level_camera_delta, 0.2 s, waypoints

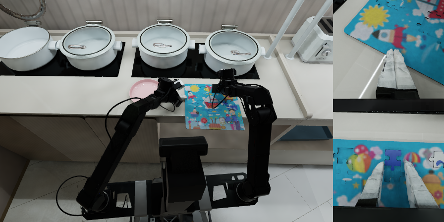R 301 785 669, 0 74 68, 100 1 -1, 34. L 109 794 610, 76 50 40, 46 1 -89, 0. Camera 809, 0 84 55, 100 0 0

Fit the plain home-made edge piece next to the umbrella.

R500503501498500500466 L499505500499499501500
